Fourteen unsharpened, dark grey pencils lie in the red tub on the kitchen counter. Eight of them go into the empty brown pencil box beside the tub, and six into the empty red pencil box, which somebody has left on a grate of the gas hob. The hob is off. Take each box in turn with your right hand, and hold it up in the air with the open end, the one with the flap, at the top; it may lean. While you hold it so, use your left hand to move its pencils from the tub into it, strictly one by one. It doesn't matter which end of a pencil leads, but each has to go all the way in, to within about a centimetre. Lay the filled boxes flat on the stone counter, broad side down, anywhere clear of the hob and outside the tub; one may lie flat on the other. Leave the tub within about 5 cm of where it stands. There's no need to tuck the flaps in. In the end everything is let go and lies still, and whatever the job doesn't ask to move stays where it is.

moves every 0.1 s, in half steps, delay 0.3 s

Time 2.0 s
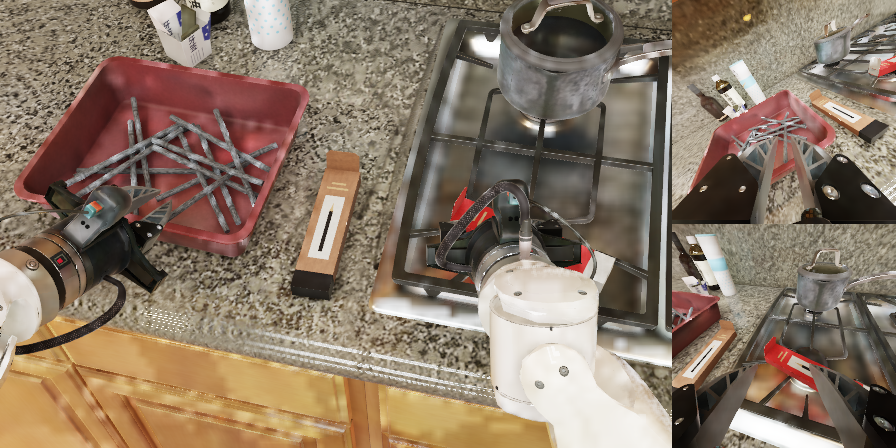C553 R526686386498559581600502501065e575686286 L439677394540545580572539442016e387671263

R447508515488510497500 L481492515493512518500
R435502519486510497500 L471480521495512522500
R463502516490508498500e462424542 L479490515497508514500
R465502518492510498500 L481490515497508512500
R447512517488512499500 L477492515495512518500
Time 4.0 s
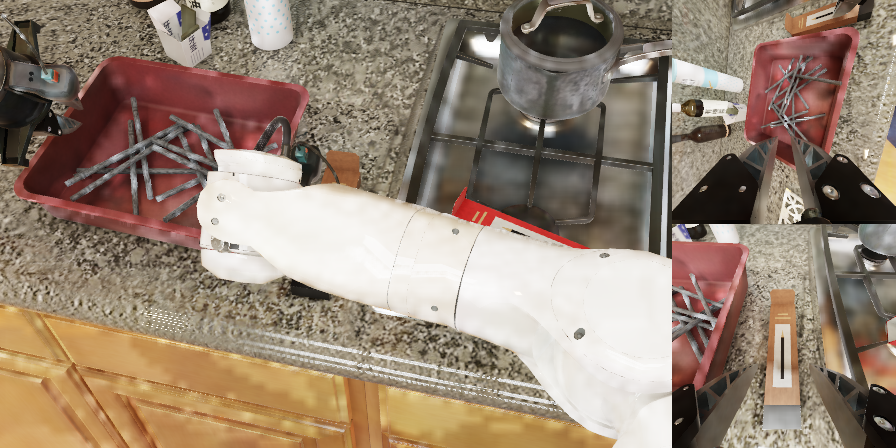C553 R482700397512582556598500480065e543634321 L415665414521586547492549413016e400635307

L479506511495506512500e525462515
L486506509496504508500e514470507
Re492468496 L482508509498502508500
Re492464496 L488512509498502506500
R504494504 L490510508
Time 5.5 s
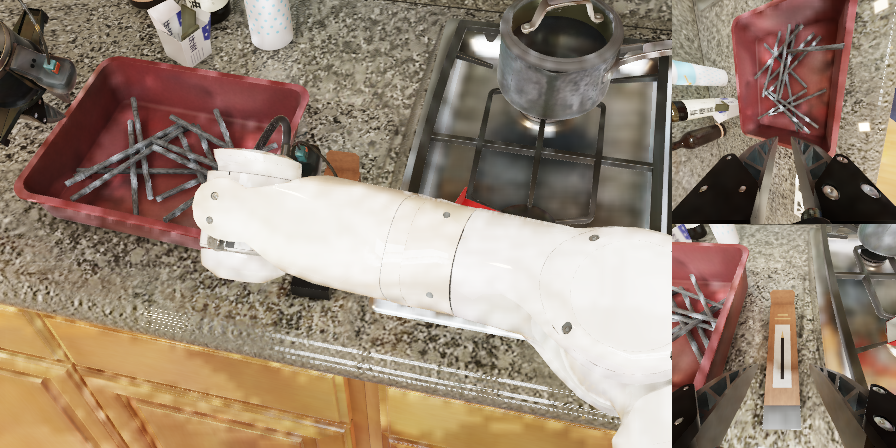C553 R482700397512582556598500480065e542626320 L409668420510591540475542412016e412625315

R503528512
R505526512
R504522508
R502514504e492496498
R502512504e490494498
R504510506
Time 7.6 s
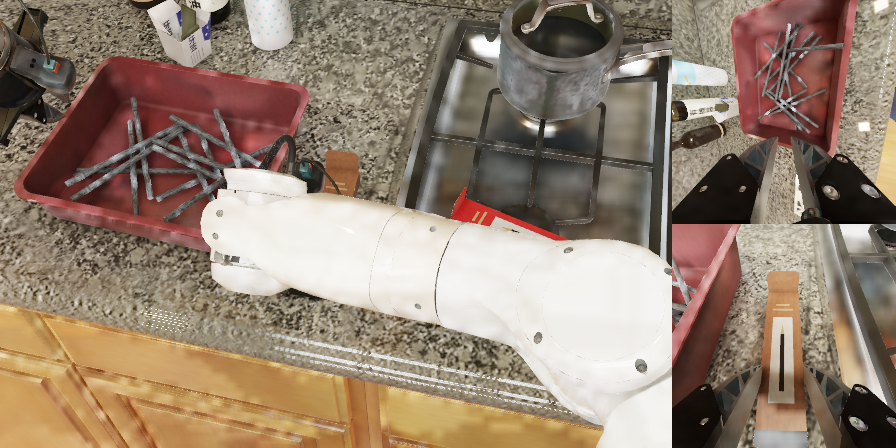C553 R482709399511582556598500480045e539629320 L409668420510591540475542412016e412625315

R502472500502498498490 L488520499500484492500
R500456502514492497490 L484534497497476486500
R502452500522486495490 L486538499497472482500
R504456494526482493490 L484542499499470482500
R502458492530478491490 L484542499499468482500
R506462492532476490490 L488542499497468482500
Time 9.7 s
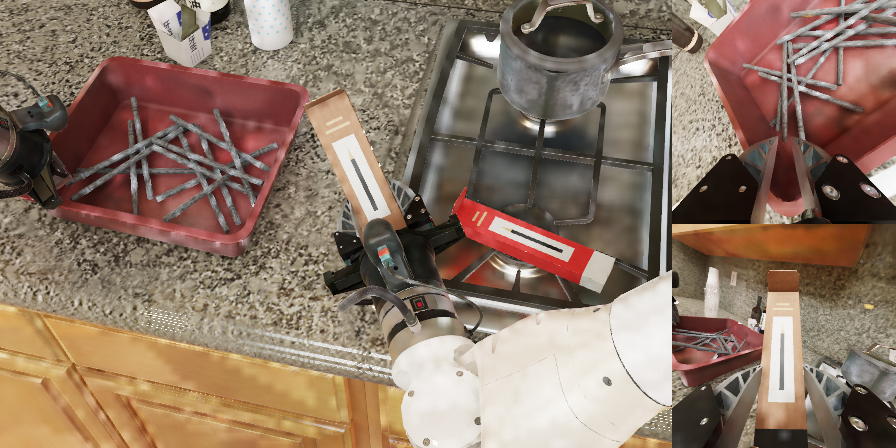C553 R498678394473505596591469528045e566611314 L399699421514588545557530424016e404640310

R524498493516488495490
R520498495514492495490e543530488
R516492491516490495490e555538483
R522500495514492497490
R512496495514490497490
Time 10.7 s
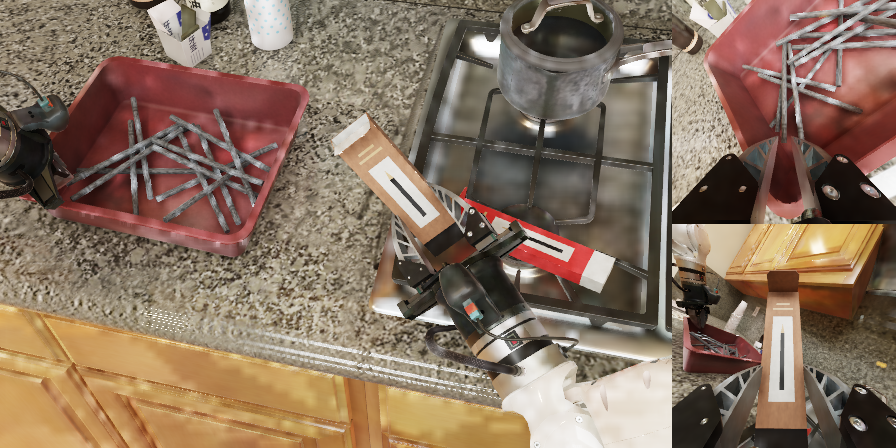C553 R509674388451478584580450534045e584623309 L399699421514588545557530424016e404641310

R506502502e521520487
R498496500
R496498498
hold
hold
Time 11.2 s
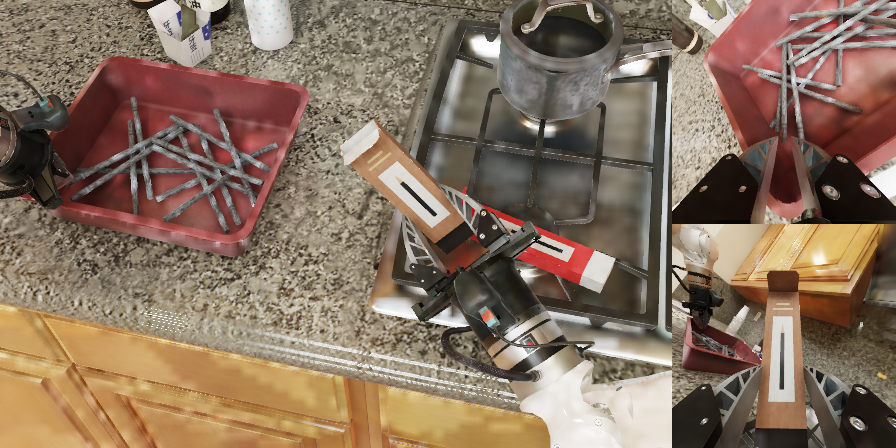C553 R511674388448474581578447533045e590628306 L399699421514588545557530424016e404641310

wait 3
L500510504498496508500
L500520508497494516500
L507530512495496516500
L509536516496498510500
L499530512498498506500
L494524506
L498512504
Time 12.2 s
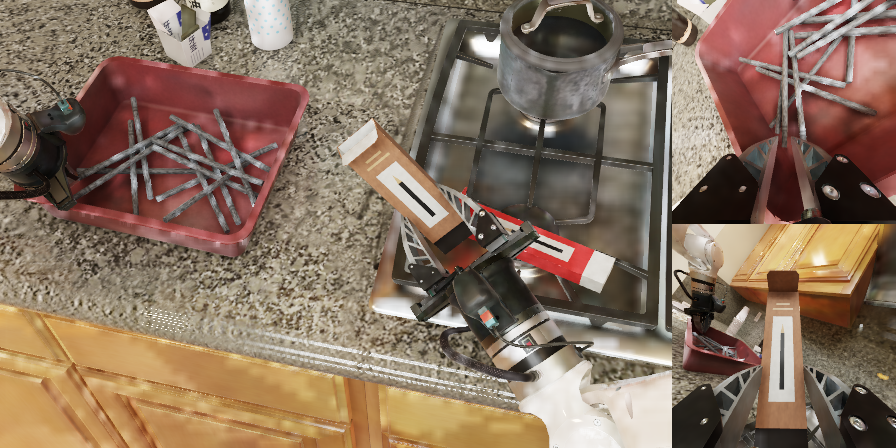C553 R511674388448474581578447533045e590628306 L400703423505590544557533425016e407641312

L500506500
L500502500500502500492
L500502500500502500492
L498502500498500500490
L500502500498500500492
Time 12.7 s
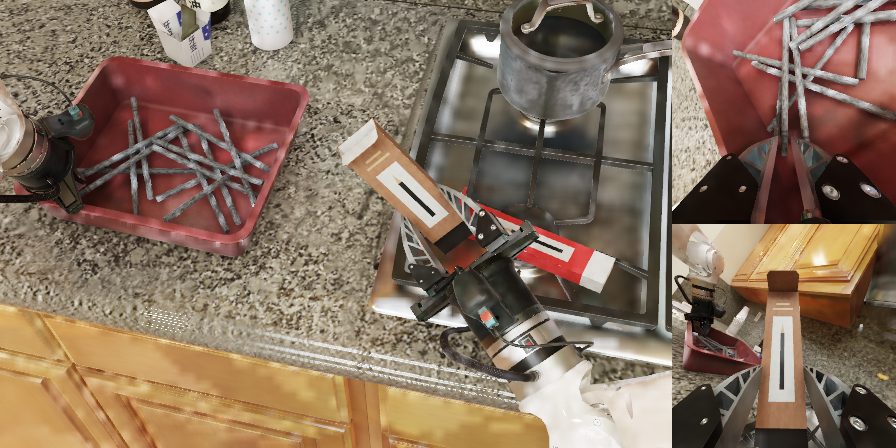C553 R511674388448474581578447533045e590628306 L400707425504590544557534425014e410642314

L502500500500500500494
L500500498500500500495
L500500500500500500495
L502486500
L506470498
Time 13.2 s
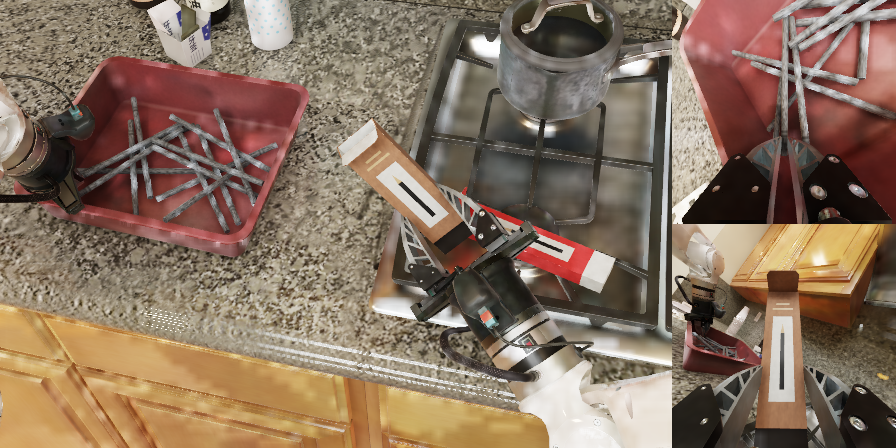C553 R511674388448474581578447533045e590628306 L400707425504590543557534425006e410642314

L514444495502504506494
L518426491502508510494
L535410488505518518494
L543404484507524524494
L553404479507528528494
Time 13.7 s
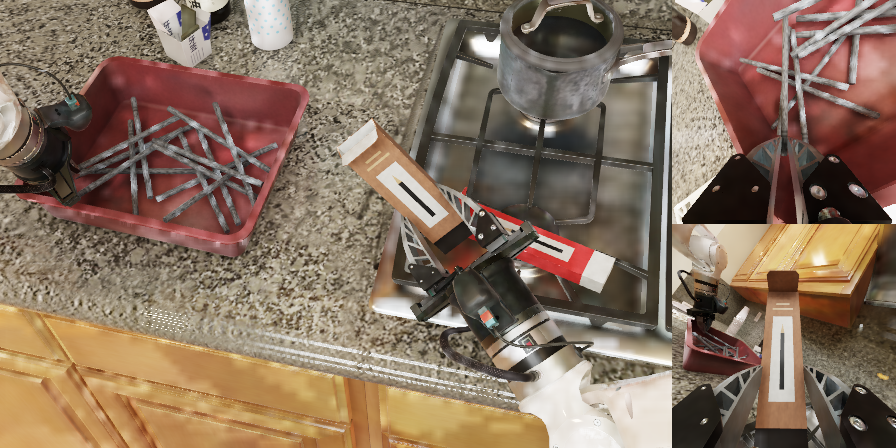C553 R511674388448474581578447533045e590628306 L401700423502590543555535424006e408640313

L559406477507528528494
L563408475507530528494
L563410473507528530494
L565412471507528530494
L567414469507528530494
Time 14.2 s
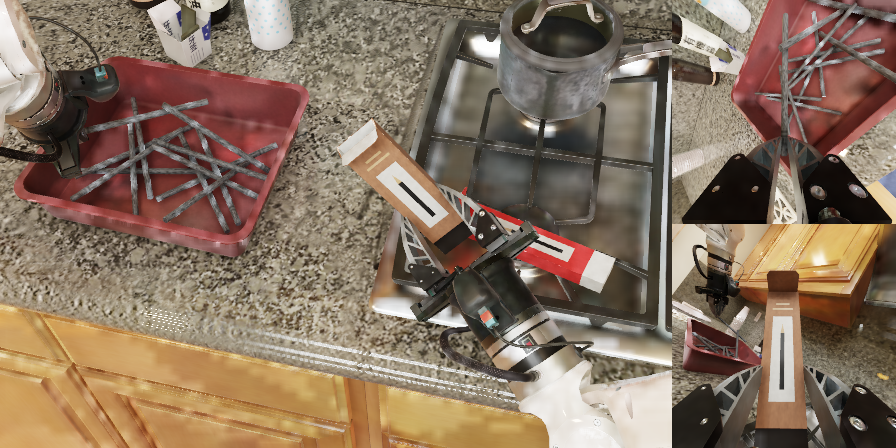C553 R511674388448474581578447533045e590628306 L411677419493587548530548418006e401632308

L565416469507528530494e502442490
L569418469505528530494e506436490
L567418469507528530494
L571420469507528530494
L572422466507528530494
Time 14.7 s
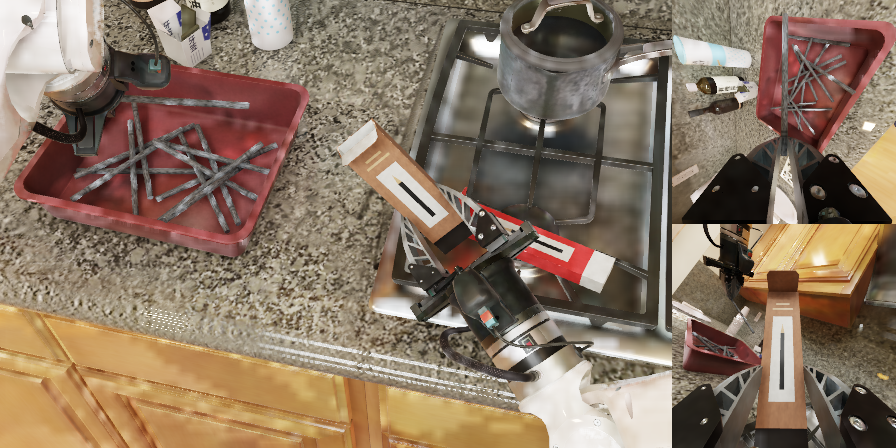C553 R511674388448474581578447533045e590628306 L427655411483581556496556417006e401621306

L576422466507530530494e523430487
L572424464505528530494e527424481
L570424467507526530494
L572430464507526530494
L574434464505526530494
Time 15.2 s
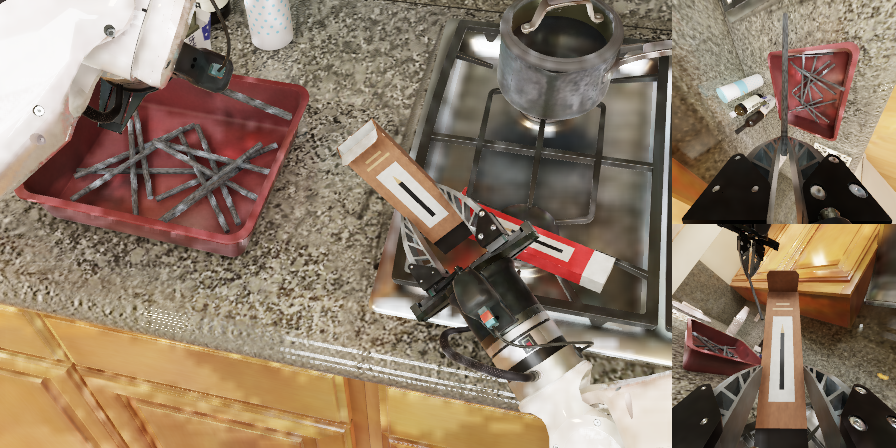C553 R511674388448474581578447533045e590628306 L445636403478573565462555426006e406607304

L559452473505520522494
L537472482503512514494
L525488487500508508494e517466479
L523488489502506506494e517464477
L512484493504504506494
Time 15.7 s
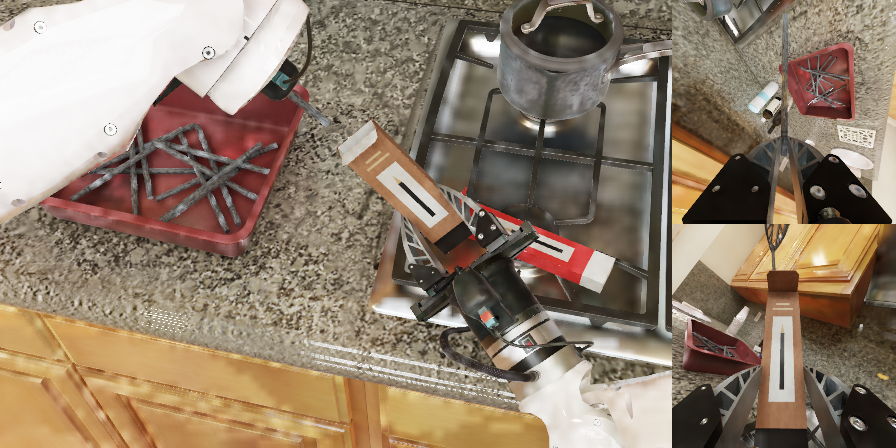C553 R511674388448474581578447533045e590628306 L461620396477564573437547439006e414593301

L512494493500504506494
L514498493
L514498493e517470477
L514496495500502502494e517466471
L508490498
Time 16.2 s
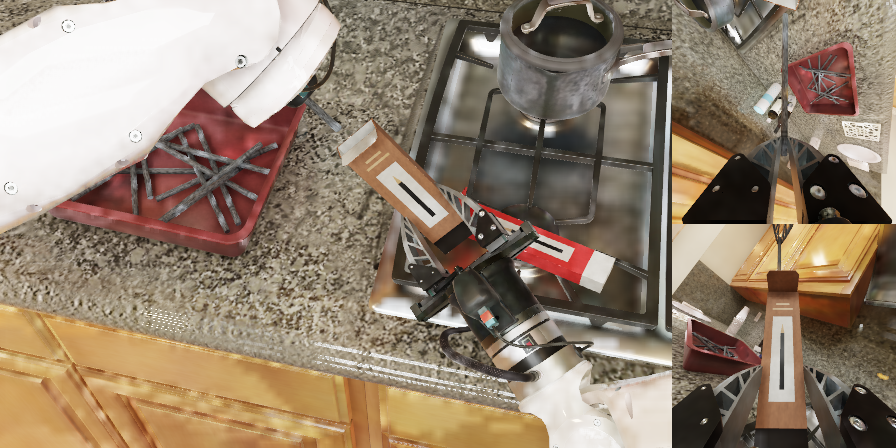C553 R511674388448474581578447533045e590628306 L466617394477562575431545442006e417587297

L506500498
L504500498
Le503488486
Le503488486
hold
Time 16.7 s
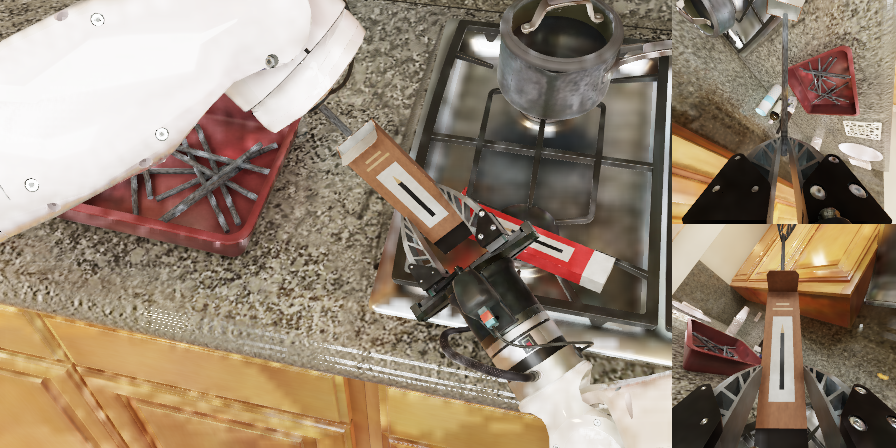C553 R511674388448474581578447533045e590628306 L469617393477562575430543443006e420583294

hold
hold
hold
hold
hold
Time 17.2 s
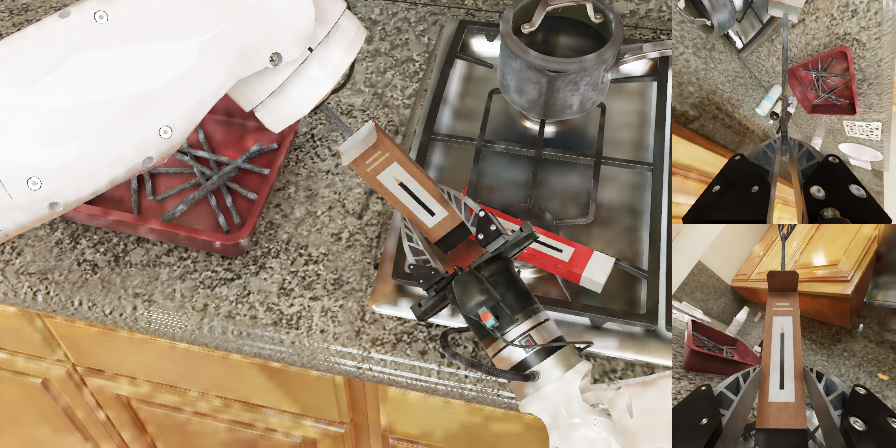C553 R511674388448474581578447533045e590628306 L469617392477562575430543443006e420582293

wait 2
L504506500
L508512502
L516524499
L522532499502500500494e521482489
L534546496e530480493
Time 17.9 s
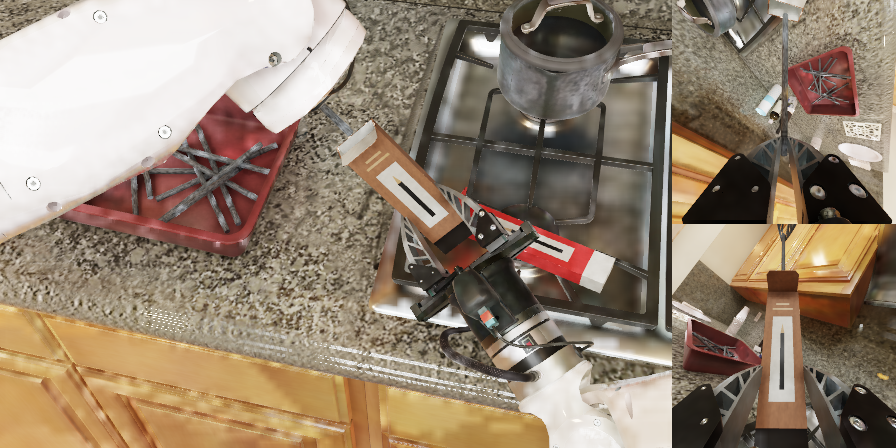C553 R511674388448474581578447533045e590628306 L469617393478562575431544443006e421581293

L534552494
L524542495
L528546495
L536552496e533496510
L540558494e537496512
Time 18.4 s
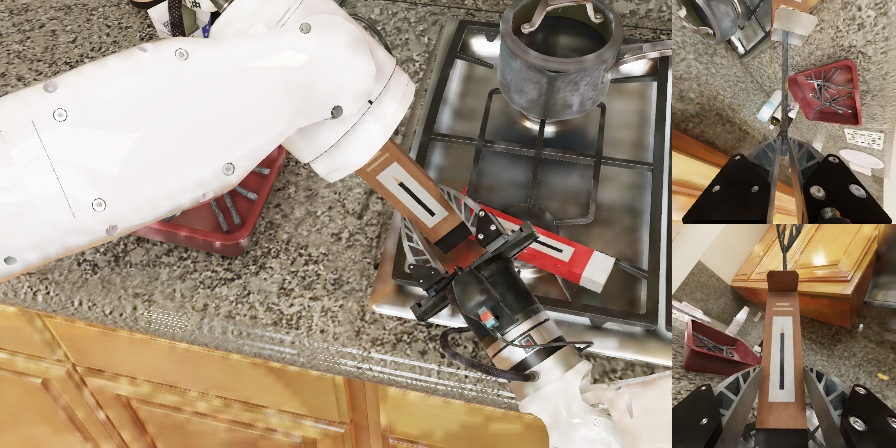C553 R511674388448474581578447533045e590628306 L476626392478561576431545443006e426579293

L530550495
L530548495
L528546495
L524534497
L516524497
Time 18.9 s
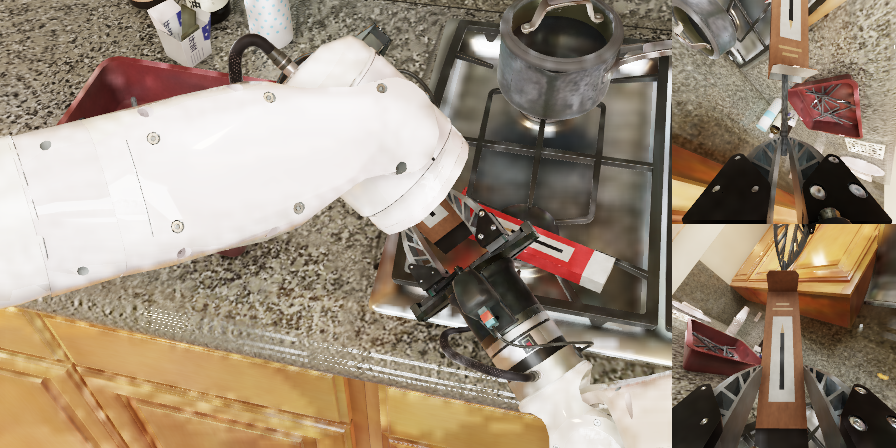C553 R511674388448474581578447533045e590628306 L483636391478561576431546443006e432579296

L514520497
L514518497
L514518495
L514516497
L514516497e516496499
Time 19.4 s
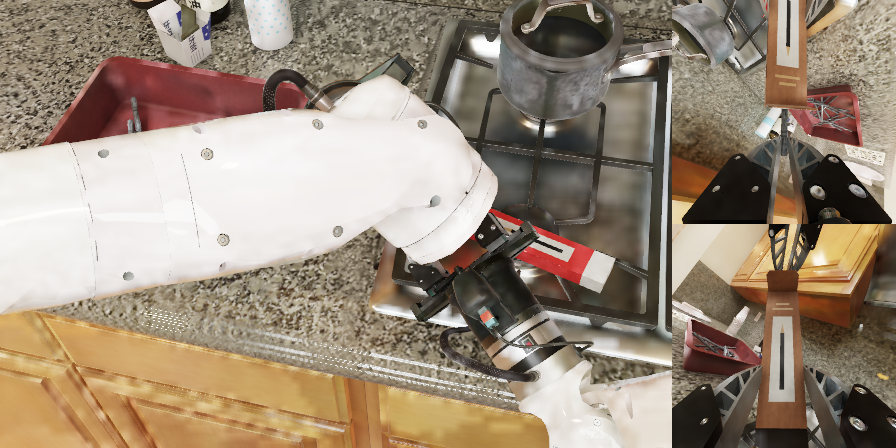C553 R511674388448474581578447533045e590628306 L488644391477561576431545443006e436581300

L512514497e514496499
L506508500
L506506500
L504504500
hold
